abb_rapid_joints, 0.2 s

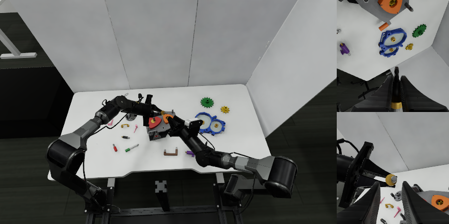R joints 58 73 -27 36 -42 2, 268 -57 282, 83 55 -4, 46 -73 -50, 27. L joints -29 93 -74 -46 45 -73, 326 6 249, 23 -72 -66, 88 -14 46, 9. Camera -154 -43 970, 56 1 -83, -2 -100 -2
T_ROB_R: MoveAbsJ [58.3,72.8,-27.1,35.8,-41.9,1.6], vmax, fine, tool0;
T_ROB_R: g_MoveTo 26.6;
T_ROB_L: MoveAbsJ [-28.7,92.5,-74.2,-45.7,45.5,-73.5], vmax, fine, tool0;
T_ROB_L: g_MoveTo 9.4;

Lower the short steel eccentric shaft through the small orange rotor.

T_ROB_R: g_MoveTo 25.6;
T_ROB_L: MoveAbsJ [-28.9,91.8,-74.6,-45.9,45.1,-73.2], vmax, fine, tool0;
T_ROB_L: g_MoveTo 0.0;
